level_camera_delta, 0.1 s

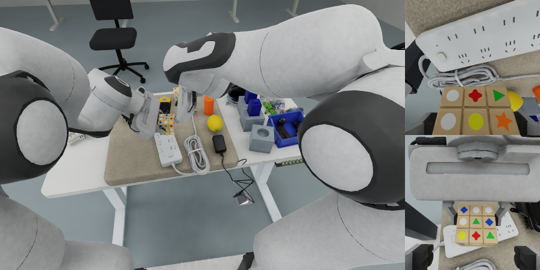R -88 471 569, -50 87 -3, -4 1 100, 77. L -147 535 570, 71 71 2, -3 0 100, 57. Camera 728, 0 72 69, 100 0 0

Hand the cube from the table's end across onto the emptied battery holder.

R484527502501501500501 L500500500500500500494
